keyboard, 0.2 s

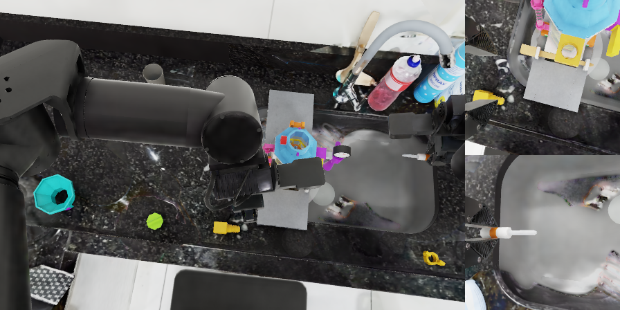R 480 790 252, 25 97 -3, 9 1 100, 13. L 31 736 139, 6 100 5, 13 4 -99, 58. Camera 884, 0 95 31, 100 0 0

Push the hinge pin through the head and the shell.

R> a29 r10 w4 x13 L> a13 f15 s12 e3 j4
